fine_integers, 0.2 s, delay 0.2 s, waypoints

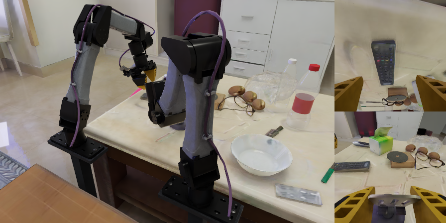R 289 -19 95, 97 6 -25, 8 -99 9, 53. L 418 218 74, 8 -26 -96, 98 18 4, 81. Camera -417 -381 527, 74 44 -51, 51 -86 0
28899,-1902,9526,24619,1922,19025,5283,41826,21828,7421,18563,22252,-2191,8074

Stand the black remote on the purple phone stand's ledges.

28449,-1566,8785,24587,2469,19177,1213,40673,21714,7622,18699,22567,-2688,8022
